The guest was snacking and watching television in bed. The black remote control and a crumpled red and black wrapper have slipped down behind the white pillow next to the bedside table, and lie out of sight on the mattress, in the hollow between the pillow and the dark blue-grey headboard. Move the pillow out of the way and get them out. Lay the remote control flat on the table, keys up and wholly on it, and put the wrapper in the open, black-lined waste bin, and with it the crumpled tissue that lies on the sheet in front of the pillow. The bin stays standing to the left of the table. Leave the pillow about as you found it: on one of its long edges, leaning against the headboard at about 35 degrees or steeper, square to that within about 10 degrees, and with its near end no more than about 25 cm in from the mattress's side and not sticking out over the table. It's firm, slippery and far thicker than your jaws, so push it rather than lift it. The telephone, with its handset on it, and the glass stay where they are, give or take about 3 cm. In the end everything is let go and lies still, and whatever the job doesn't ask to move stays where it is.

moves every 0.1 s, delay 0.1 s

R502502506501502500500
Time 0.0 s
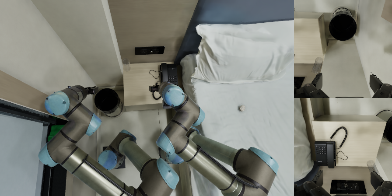C573 R530700327498588547400502493088 L428694320495586550400499492087

R508509521502508500500
R520519543505517499500
R537530561507525498500
R556539571509531497500
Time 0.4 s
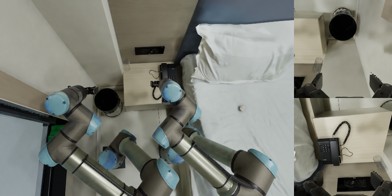C573 R534704337505586550400503506088 L428694320495586550400499492087

R576547571510535497500
R593552564511537497500
R605554550511536496500
R608552534510533495500
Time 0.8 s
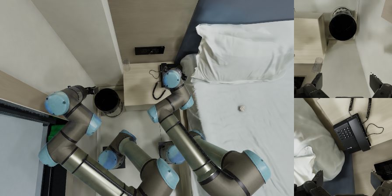C573 R562721361531579553412503548088 L428694320495586550400499492087

R600546518508529495500
R581536506506523496500
R552522500504515498500
R524510499502506499500
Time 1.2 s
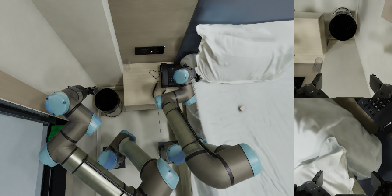C573 R596737368553571546434501575088 L428694320495586550400499492087

R506503499
hold
hold
hold
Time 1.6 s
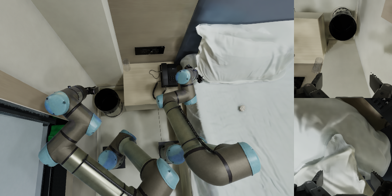C573 R599738368555571545436500577088 L428694320495586550400499492087

hold
R505499501
R510498501
R513498501
R512498501
R510498502
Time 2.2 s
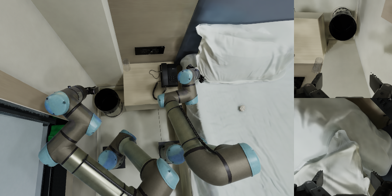C573 R603738368555571545436500577088 L428694320495586550400499492087

R508497501
R507497501
R507496501
R507495501
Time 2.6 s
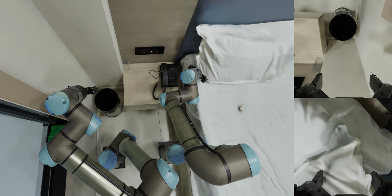C573 R606737368555571545436500577088 L428694320495586550400499492087

R507496501
R507496501
R508496501
R508496501
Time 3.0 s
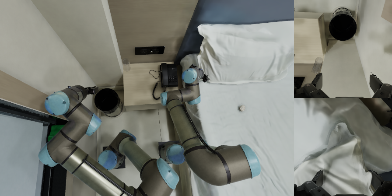C573 R608736368555571545436500577088 L428694320495586550400499492087

R508496501
R508496501
R507496501
R507497501
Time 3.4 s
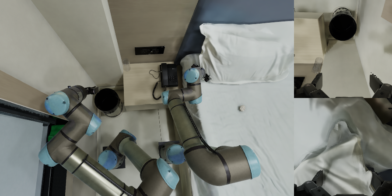C573 R610735369555571545436500577088 L428694320495586550400499492087

R507497501
R508496501
R508496501
R508496501
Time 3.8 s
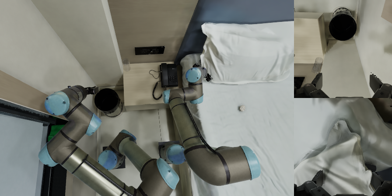C573 R612734369555571545436500577088 L428694320495586550400499492087

R508497501
R509497501
R510498502
R513498502
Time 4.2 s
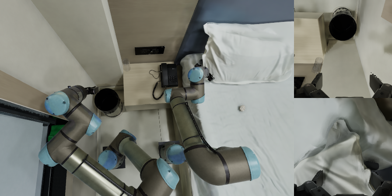C573 R615733369555571545436500577088 L428694320495586550400499492087

R516498502
R514498502
R514498502
R515499502
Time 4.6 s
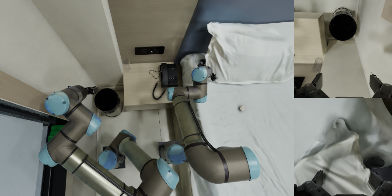C573 R619733369555571545436500577088 L428694320495586550400499492087

R518499501
R517499501
R517499501
R517499502
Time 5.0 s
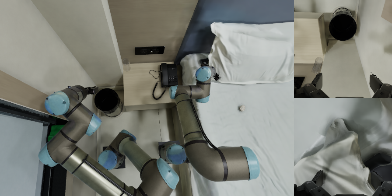C573 R626733370555571545436500577088 L428694320495586550400499492087

R513499502
R513499502
R514499502
R517499502
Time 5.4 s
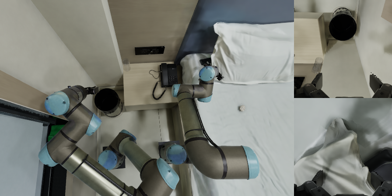C573 R630733370555571545436500577088 L428694320495586550400499492087

R517499502
R517498502
R518499502
R512499501
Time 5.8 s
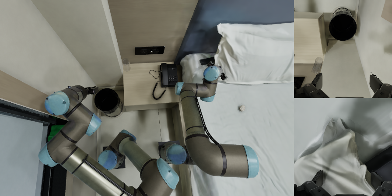C573 R636733370555571545436500577088 L428694320495586550400499492087

R513499501
R514499501
R518499502
R517499502
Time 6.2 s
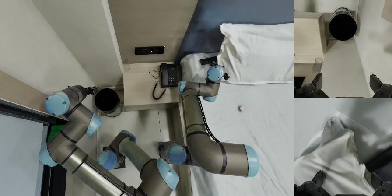C573 R641733371555571545436500577088 L428694320495586550400499492087

R517499502
R518499502
R513500501
R513500501
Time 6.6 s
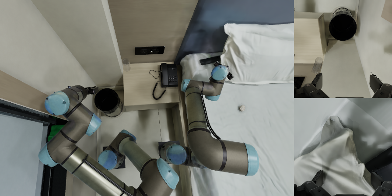C573 R647732371555571545436500577088 L428694320495586550400499492087

R513500501
R518500502
R517500502
R518500502
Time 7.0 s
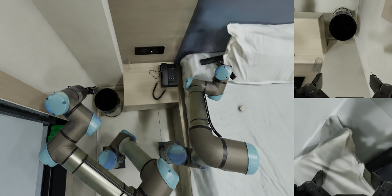C573 R651732372555571545436500577088 L428694320495586550400499492087

R517500501
R513500501
R504495498
R496490496
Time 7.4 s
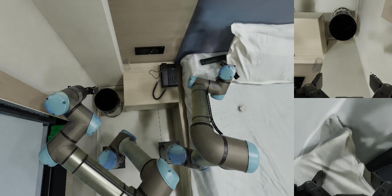C573 R656732372555571545436500577088 L428694320495586550400499492087

R493486494
R492486495
R492487495
R492486495
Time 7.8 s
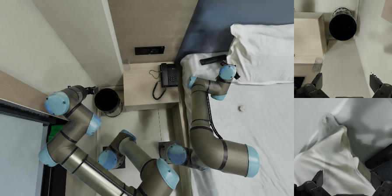C573 R654727370555571545436500577088 L428694320495586550400499492087

R491486494
R492487494
R494491496
R497496499
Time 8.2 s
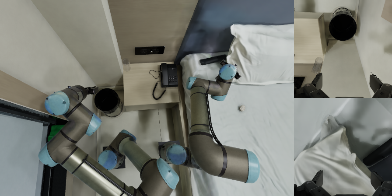C573 R651723368555571545436500577088 L428694320495586550400499492087

hold
hold
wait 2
R499501501500501500500
R495505505499503501500
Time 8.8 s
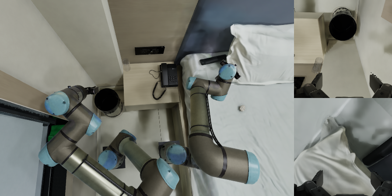C573 R651723368555571545437500577088 L428694320495586550400499492087

R489511511499506502500
R483517517498509503500
R477520520498512503500
R473522523498514502500
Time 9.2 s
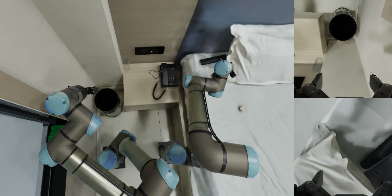C573 R646727372556573539443500582088 L428694320495586550400499492087

R468522524498514500500
R465521525499514498500
R462519525500514496500
R461517526501514494500
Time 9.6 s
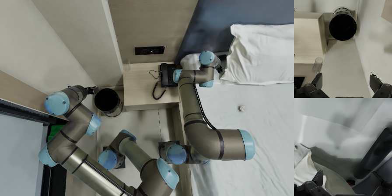C573 R635734381563573527459502591088 L428694320495586550400499492087

R461514525502512493500
R462510523503510493500
R465508520504507493500
R470506517503506493500
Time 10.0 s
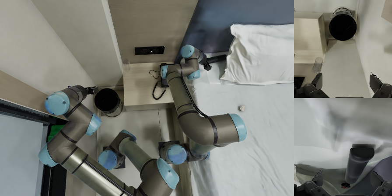C573 R619739390573566518474502597088 L428694320495586550400499492087

R477504513503504494500
R485502508502502497500
R493502503
R498501501
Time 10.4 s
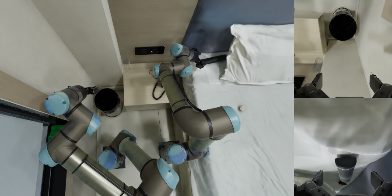C573 R613740394577562518477500597088 L428694320495586550400499492087

hold
hold
hold
R504506501500500500478
R507511501500499500478
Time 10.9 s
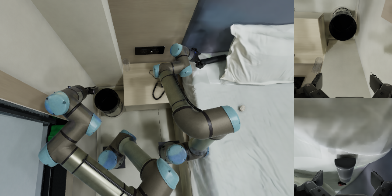C573 R613740394577562518477500597088 L428694320495586550400499492087

R510514501500498500479
R511514501499498500493
R511514501
R510514501499499500500
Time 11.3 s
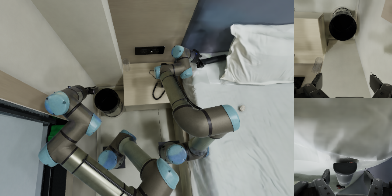C573 R616744395576562520475500597066 L428694320495586550400499492087

R507511500
R505506500500499500460
R502503499500500500460
R501502499500500500460
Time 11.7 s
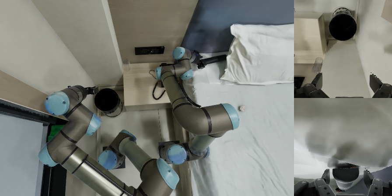C573 R618747395576562520474500597058 L428694320495586550400499492087

R501501499500500500460
R501501499500500500460
R501501499500500500460
R501501499499500500460
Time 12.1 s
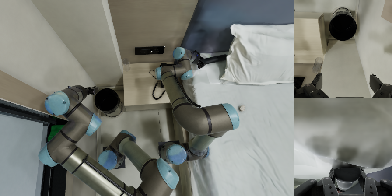C573 R618747395576562521474500597046 L428694320495586550400499492087

hold
hold
hold
hold
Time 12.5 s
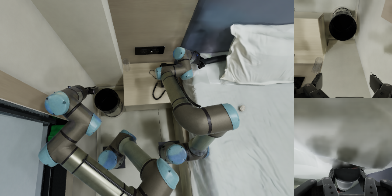C573 R618748395576562520474501597047 L428694320495586550400499492087

R501494501501501501490
R502488502502501502490
R502483504502502503490
R502482504502502503490
R502482504502502503490
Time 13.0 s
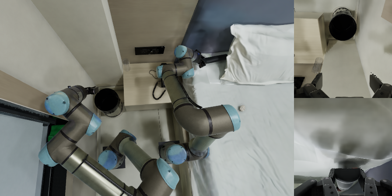C573 R619744396574564519476499597047 L428694320495586550400499492087

R502482503502502502490
R502481504502502502490
R501484504502502502490
R501490502
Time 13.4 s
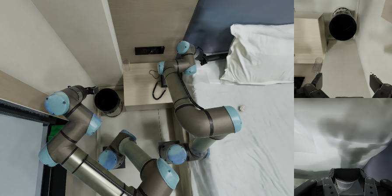C573 R619739397573565519478497598047 L428694320495586550400499492087

R500495501
R500497500
R500498500
R500498500
R500498500
hold
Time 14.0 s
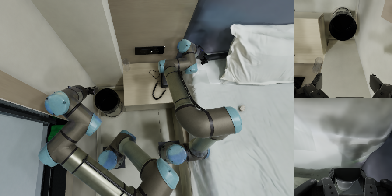C573 R619737397573566519479495598047 L428694320495586550400499492087

hold
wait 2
R506499501
R512499503502500501490
R517499503502501501490
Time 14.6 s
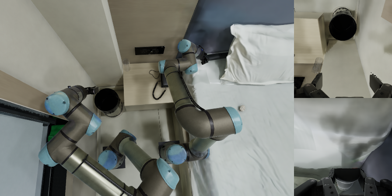C573 R621737397573566519479495598047 L428694320495586550400499492087

R516500504502501501490
R516500503501502501490
R516500504502501501490
R516500504502501501490
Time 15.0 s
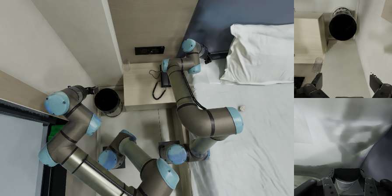C573 R627736398572566520481491598047 L428694320495586550400499492087

R514500503
R514501503501502500490
R515500504502502501490
R517500504503502501490
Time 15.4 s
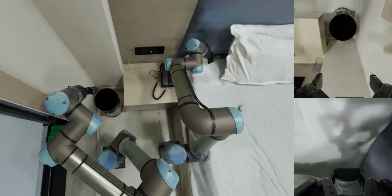C573 R632736399572566520482490598047 L428694320495586550400499492087

R517500504
R516500504502502500490
R516500505
R516500504502502501490
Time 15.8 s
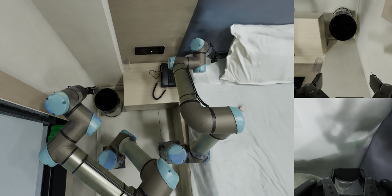C573 R638736400572566520485486598047 L428694320495586550400499492087

R515500504
R514501503503501501490
R515501503503501501490
R516501503504502501490
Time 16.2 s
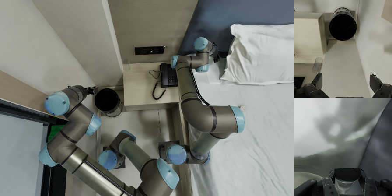C573 R644736402572566522486483598047 L428694320495586550400499492087

R517502503503502501490
R512501503
R512501502
R512501502
